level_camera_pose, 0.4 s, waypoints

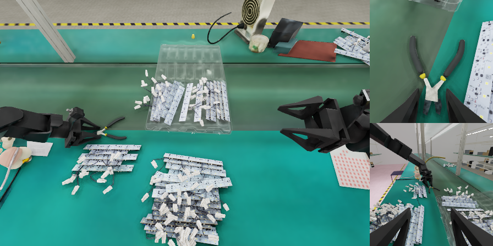R 214 306 184, -98 0 19, 19 1 98, 56. L -326 530 270, 66 71 24, 34 0 -94, 37. Base. Camera 544, -1 87 50, 100 1 0
R553576296402500519519501598056 L419633317566571524534500406037 B500500500

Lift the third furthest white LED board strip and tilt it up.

R554576296402500519519501598056 L420622316563575522535498406038
